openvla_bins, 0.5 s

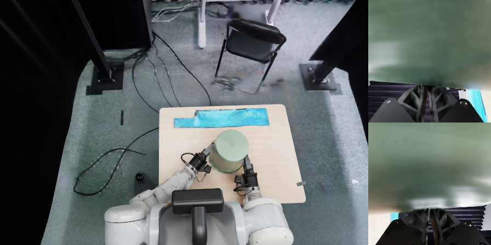R 333 178 1221, -11 -95 28, -6 -28 -96, 0. L 151 119 1245, 66 -73 17, 3 25 97, 0. Camera 1316, 0 -39 -92

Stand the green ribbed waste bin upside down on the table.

128 128 128 128 128 128 0 128 128 128 128 127 129 0
